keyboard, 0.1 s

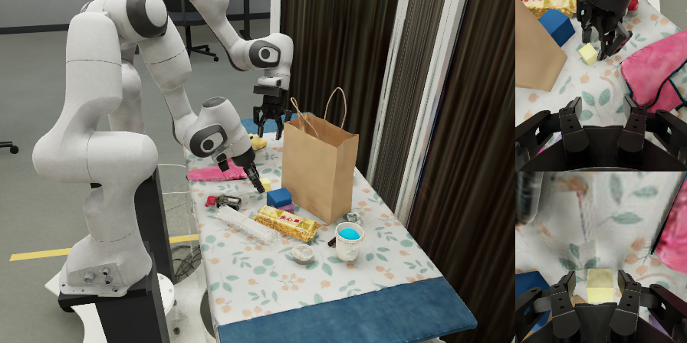R 2 789 1136, 39 92 8, -22 1 98, 55. L 40 685 1283, -13 90 -42, -91 7 41, 55. Camera 818, 0 55 84, 100 0 0

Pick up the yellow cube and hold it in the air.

R> x4 L> a8 r8 s4 k2 q3 j1 x1
